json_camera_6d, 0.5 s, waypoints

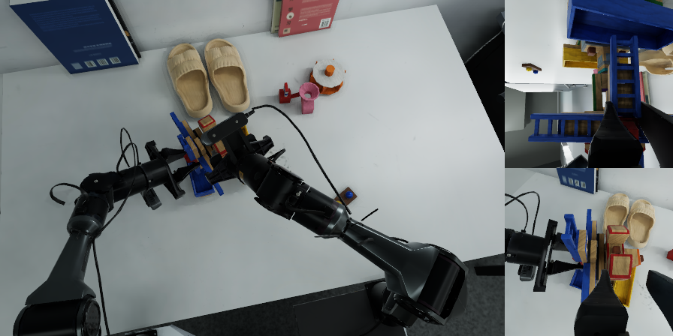R -52 -40 711, -40 -33 85, 83 -53 18, 47. L -145 -19 815, 71 -32 63, -54 -82 19, 31. Camera 930, 0 -29 -96
{"right": {"position": [-0.052, -0.040, 0.711], "rotation": [-0.395, -0.779, -0.487, 0.829, -0.531, 0.177], "gripper": 0.047}, "left": {"position": [-0.145, -0.019, 0.815], "rotation": [-0.452, 0.472, 0.757, -0.538, -0.821, 0.191], "gripper": 0.031}}

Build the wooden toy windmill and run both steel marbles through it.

{"right": {"position": [-0.044, -0.105, 0.713], "rotation": [-0.248, -0.811, -0.530, 0.901, -0.394, 0.180], "gripper": 0.048}, "left": {"position": [-0.145, -0.018, 0.815], "rotation": [-0.450, 0.469, 0.760, -0.534, -0.824, 0.192], "gripper": 0.017}}
